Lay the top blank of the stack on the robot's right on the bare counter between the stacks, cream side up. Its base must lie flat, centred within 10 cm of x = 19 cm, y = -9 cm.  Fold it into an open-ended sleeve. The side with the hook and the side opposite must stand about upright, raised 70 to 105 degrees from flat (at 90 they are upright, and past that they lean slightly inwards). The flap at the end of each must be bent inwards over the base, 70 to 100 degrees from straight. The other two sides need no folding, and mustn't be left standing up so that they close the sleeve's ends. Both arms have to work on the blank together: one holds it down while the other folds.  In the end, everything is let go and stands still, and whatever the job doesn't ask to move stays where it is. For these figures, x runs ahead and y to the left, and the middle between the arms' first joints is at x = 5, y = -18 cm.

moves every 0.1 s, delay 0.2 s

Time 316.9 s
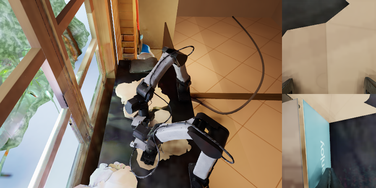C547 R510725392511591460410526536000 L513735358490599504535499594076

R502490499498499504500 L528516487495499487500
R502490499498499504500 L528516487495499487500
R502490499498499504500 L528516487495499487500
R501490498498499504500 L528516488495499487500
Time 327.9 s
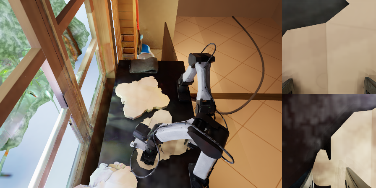C547 R567731372472592472408482534036 L513735358490599504535499594076

R495484503 L528516487495499487500
R496490502 L528517487495499487500
R499496500 L528517487495499487500
R502500498 L528517488495499487500
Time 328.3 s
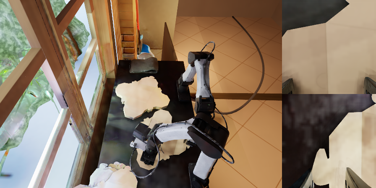C547 R565726374472592472408483534036 L513735358490599504535499594076

R503500497 L528517487495499487500
R503500496 L528517487495499487500
R503500496 L528517487495499487500
R503500496 L528517487495499487500
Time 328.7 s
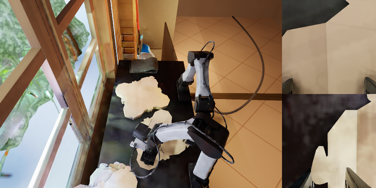C547 R564726374472592473408482534036 L513735358490599504535499594076

R503500497 L528517487495499487500
R502500497 L528517487495499487500
R501501497 L528517487495499487500
R501500497 L528517487495499487500
R501500497 L528517487495499487500
R501501498 L528517487495499487500
R501501498 L528517487495499487500
R501502499 L528517487495499487500
L528517487495499487500
L528517487495499487500
L528517487495499487500
L528517488495499487500
L528517487495499487500
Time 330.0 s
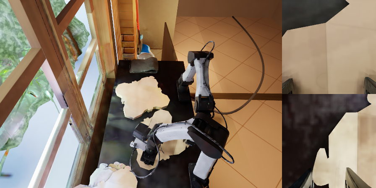C547 R565726374473592472407483534036 L513735358490599504535499594076

R500502501 L528517487495499487500
R499502501 L528517487495499487500
R503501500502500503500 L528517487495499487500
R507501499503500505500 L528517487495499487500
R508505498504500510500 L528517487495499487500
R506510500507501515500 L528517488495499487500
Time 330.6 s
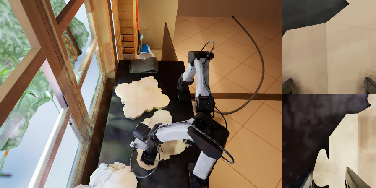C547 R565725373473592471407483533036 L513735358490599504535499594076

R497514507510502519500 L528516487495499487500
R487513511511503521500 L528516487495499487500
R479506515510504522500 L528516487495499487500
R475501516510503522500 L528516487495499487500
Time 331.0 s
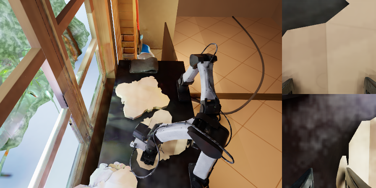C547 R569728370465590472408474531036 L513735358490599504535499594076

R471491517508503517500 L528516487495499487500
R469482518507502513500 L528516487495499487500
R475484516506501510500 L528516488495499487500
R480485514506501508500 L528516487495499487500
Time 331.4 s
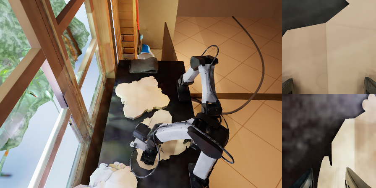C547 R564728372453585477414461531036 L513735358490599504535499594076

R485486512504500507464 L528516487495499487500
R488486511504500506464 L528516488495499487500
R489486511503500506485 L528515488495499487500
R501501508503500499500 L528515488495499488500
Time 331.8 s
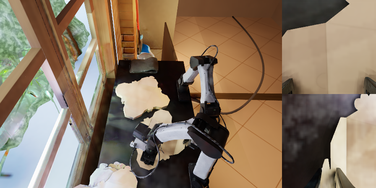C547 R558724374446582479417453531002 L513735358490599504535499594076

R501501507503500500500 L528516488495499488500
R501501506 L528517487495498487500
R501501506 L528517487495498488500
R501501506 L528518488495499488500
R501501506 L528518488495499487500
R501501506 L528519487495499488500
R501501506 L528519487495498488500
R501501506 L528519488495499487500
R501501506 L527518488495499488500
R501501506 L528519488495498488500
R501501506 L528519488495498488500
R497497505499500492499 L528519487495499488500
R492494504496500484499 L528519488495499488500
R489491505494500477499 L527518488495499488500
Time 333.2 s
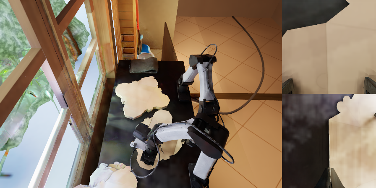C547 R558724374446582479417454531002 L513735358490599504535499594076

R489492505492499473499 L527517488495499488500
R490495505492499472499 L528518488495499488500
R490498504492499472499 L528519487494499488500
R490498504491499472499 L528519487494499487500
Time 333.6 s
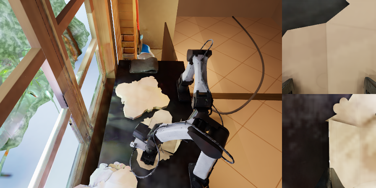C547 R555719375464589473410473534002 L513735358490599505535499594076

R489498505491499472499 L528519487495499488500
R488498505490499472499 L528519487495499488500
R488497505490499472499 L528520487494499487500
R487498505490499472499 L527519488495499488500
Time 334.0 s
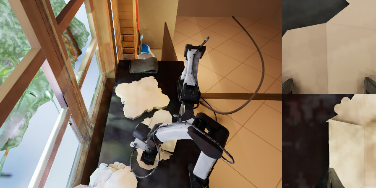C547 R550715377492593464406505535002 L513735358490599505535499594076

R487498506490499472500 L528520487495499488500
R492500504493499480500 L528520487495499488500
R493501503494499481500 L527519488495499488500
R493503503494499482499 L527519488495499488500
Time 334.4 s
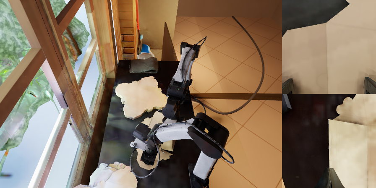C547 R546713378512589456410529534002 L513735358490599505535499594076

R493504502494499480500 L527518488495499488500
R496505501496499483499 L528517487494499488500
R497506501496499484500 L527516488495499488500
R496506501496499484500 L528517487494499488500
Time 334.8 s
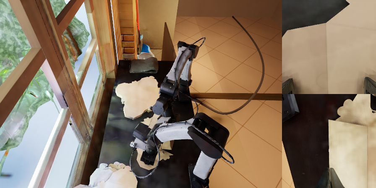C547 R543712380525583450416545531002 L513735358490599505535499594076

R494505501496499482499 L528516487494499488500
R494504502495499481499 L528516487494499488500
R496504501497499485499 L528517487494499488500
R498504500498499489499 L528518487494499488500
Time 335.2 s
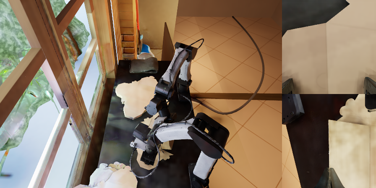C547 R542712380533578447421554530002 L513735358490599505535499594076

R499504499499499492499 L528518487494499488500
R500504499500499493499 L528519486494499488500
R500504499500499493499 L528520486494498488500
R500504499500499493499 L528520487494499488500
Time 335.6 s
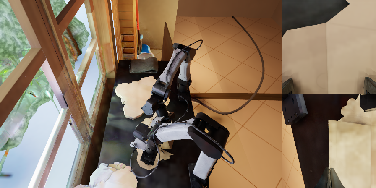C547 R541713381537575445424558528002 L513735358490599505535499594076

R500503500500499494499 L528520487494499488500
R501502500500499497499 L527520487494499488500
L527520487494499488500
L528520487494499488500
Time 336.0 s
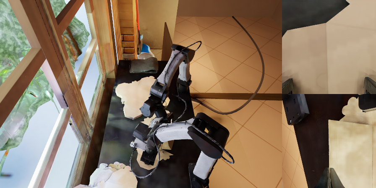C547 R540713380541573445427562528002 L513735358490599505535499594076

L528520487494499488500
L528520487494499488500
L527520487494499488500
L527520487494499488500
L528520487494499488500
L528520487494499488500
L528520487494499488500
L527520487494499488500
L527520487494499488500
R499500501500500500519 L528520487494499488500
R498499501500500500519 L528520487494499488500
R490490501499500501520 L528520487494499488500
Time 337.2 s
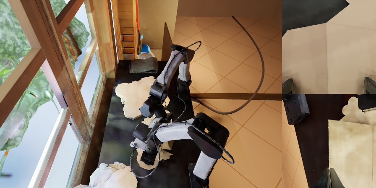C547 R541713381542573446428563529004 L513735358490599505535499594076

R478479495494500506507 L527520487494498488500
R468468492491500508500 L527520487494498488500
R463463491489500510500 L528520487494499488500
R467466491490499510500 L528520487494499488500
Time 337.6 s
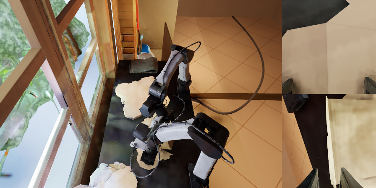C547 R542712385548574452433566534026 L513735358490599505535499594076

R472472492491498509500 L528520487494499488500
R487475488494497514493 L527520486494499488500
R498475484497498520493 L527520487494498488500
R497480484496498520495 L528520487494499488500
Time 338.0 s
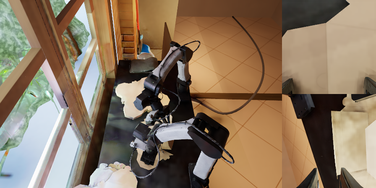C547 R536702386547573450433566534023 L513735358490599505535499594076

R492480483494499520500 L528520487494499488500
R482478485491501518500 L528520487494499488500
R478480485490502517500 L527519487494498488500
R477479485489502517500 L527520487494499488500
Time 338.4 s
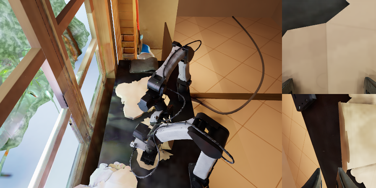C547 R541703386547577456430562534019 L513735358490599505535499594076

R478479484489502517500 L528520486494499488500
R479480484489502515500 L528519487494499488500
R481486483490502512500 L528519487494499488500
R485494484492501509500 L527519487494499488500
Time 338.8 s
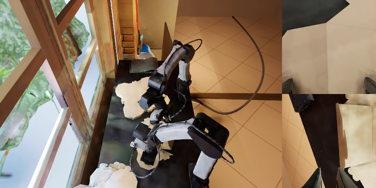C547 R540700387543579455427559534019 L513735358490599505535499594076

R488500487494500506500 L528519487494498488500
R491501489495500505500 L528518487494499488500
R494501491496500503500 L528518487494499488500
R496501493497500502500 L528518486494499488500
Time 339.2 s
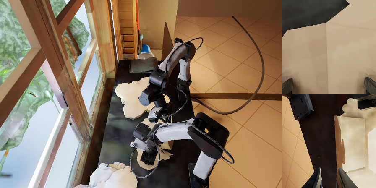C547 R537697384536579451423555532019 L513735358490599505535499594076

R499502497 L528518486494499488500
R500503499 L528518487494499488500
R502503501 L528517487494499488500
R502503501 L528517487494499488500
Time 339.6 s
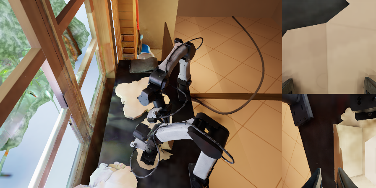C547 R535697382534578448422554530019 L513735358490599505535499594076

R502503502 L528516487494498488500
R502503502 L528516487494499488500
R502503502 L528516487494499488500
R502503501 L527515486494499488500
R502503501 L527515486494498488500
R502503501 L528515487494499487500
R502503501 L528515487494499488500
R502503501 L528515487494499488500
R513507498503499503500 L528515487494499488500
R523510494504499507500 L528515487494499487500
R531513490505499511494 L528514487494499488500
R530506487503500515494 L528514487494499488500
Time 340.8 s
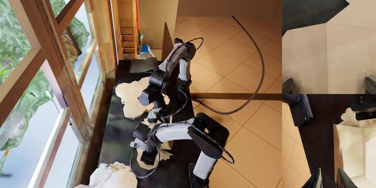C547 R537698382534579450421553531019 L513735358490599505535499594076

R518499487500502519495 L528514487494499488500
R508496488499503520500 L528514487494498488500
R503498489499504520500 L528514487494499488500
R502501490500504520500 L528514487494499488500
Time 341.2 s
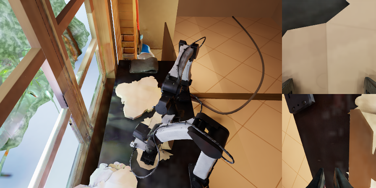C547 R551705379527587459414542531012 L513735358490599505535499594076

R503505491501504520500 L528514486494499488500
R502506491500503520500 L528514486494498488500
R501507491500503520500 L528514487494498488500
R499509491500504521500 L528514487494499488500
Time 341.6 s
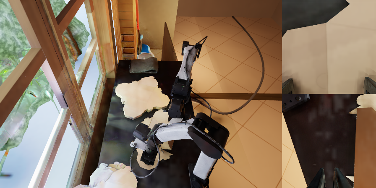C547 R556710378515592464409527531012 L513735358490599505535499594076

R497510491500504521495 L528514487494499488500
R496513491501504521495 L527514486494499488500
R495517492502504520492 L528515487494499488500
R494521492503504520500 L528515487494499488500
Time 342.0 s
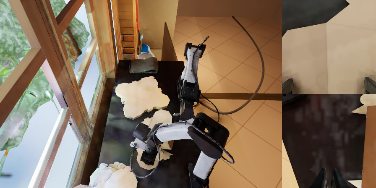C547 R560714377500594466406511531005 L513735358490599505535499594076

R492523495503504520500 L528515487494499488500
R490522496503504521500 L528515486494498488500
R488519496503503521500 L528515486494498488500
R487517495503503521500 L528515487494499488500
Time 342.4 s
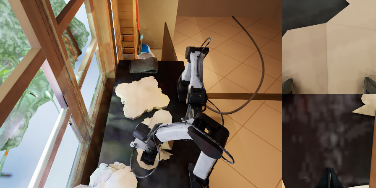C547 R562719376488595470405497531000 L513735358490599505535499594076

R485521497504503524500 L528515487494499488500
R482523499505503528500 L528515487494499488500
R478519501505503527500 L528515487494499488500
R475513503504503525500 L528515487494499488500
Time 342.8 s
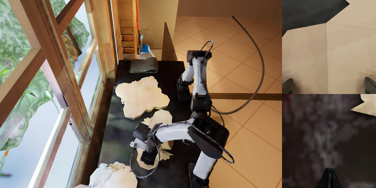C547 R561726376472593476407480529000 L513735358490599505535499594076

R471503503501503519500 L528516487494499488500
R471498503499503514500 L528516486494498488500
R472496504499502510500 L527516486494498488500
R472494504499501508500 L528516486494498488500
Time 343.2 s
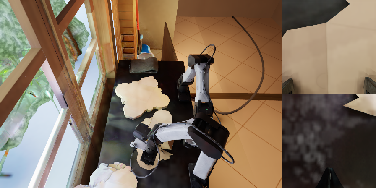C547 R558732377457588480412463528000 L513735358490599505535499594076

R469489504499501507500 L528516487494499488500
R470483504498501505500 L528516487494499488500
R471478503496500502500 L528516487494499488500
R473473503494500499500 L528516487494499488500
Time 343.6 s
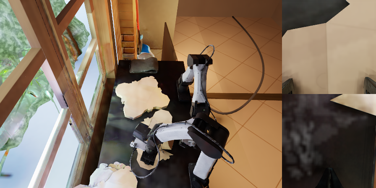C547 R552733379455588483413460529000 L513735358490599505535499594076

R475471502492499496500 L528516487494499488500
R477472501492499495500 L528516487494499488500
R482476501493498494500 L528516486494498488500
R487479499494498493500 L528517486494498488500
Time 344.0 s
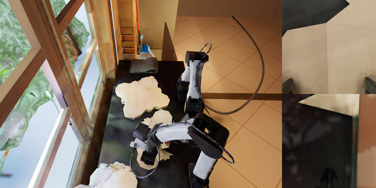C547 R545729381457589481412464531000 L513735358490599505535499594076

R490482499494498494500 L528517487494499488500
R490484500495498494500 L528517487494499487500
R491484500496498497500 L528517487494499488500
R492485500496498498500 L528517487494499488500
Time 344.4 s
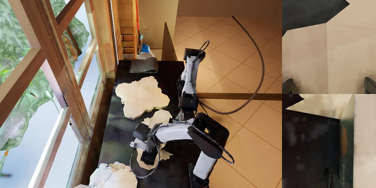C547 R542726382466591477409474533000 L513735358490599505535499594076

R493484500496498498500 L528517487494499488500
R494485500496499499500 L528517487494498488500
R494485500497499501500 L528518487494498488500
R495486500497499502500 L528518487494499488500
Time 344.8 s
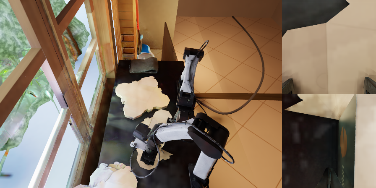C547 R541726382470592476408478533000 L513735358490599505535499594076

R495486500497499502500 L528518486494499488500
R495486500497499502500 L527518486494499488500
R495488500 L528518487494498488500
R496494501 L528518487494499488500
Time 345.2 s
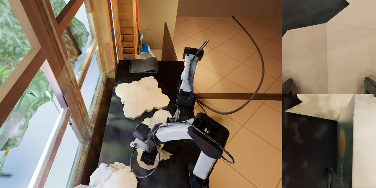C547 R541725381470592475408478532000 L513735358490599505535499594076

R498500502 L528518487494499488500
R499502502 L528518486494499488500
R499502501 L528518487494499488500
L528518487494499488500
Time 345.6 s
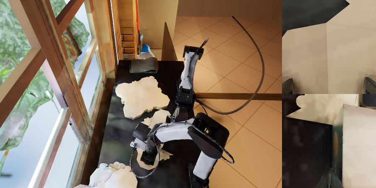C547 R540722381469591473408478532000 L513735358490599505535499594076

L528519487494499488500
R504500498 L517509492499499491492
R509499497 L507498497503500495492
R512498496 L501493500506501498495
R516492494 L502481501510501496500
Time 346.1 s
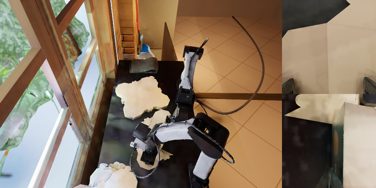C547 R540722382469591473408478532000 L513735357490599505534499594072

R522486492501501502500 L501470499514501495500
R522471494501502503500 L500452496518501493500
R517455495500503505500 L497437497522502493500
R510446503500504506500 L496440496524504492505
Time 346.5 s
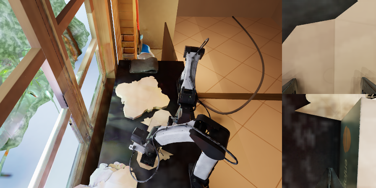C547 R545721381470592474407478529000 L513731354496599513532488594069

R506442511500504508500 L501452494524506490505
R503456512501503507500 L510471497519507489500
R502460515503503507500 L510475497520507488500
R502463515504503507500 L508477498520507488500
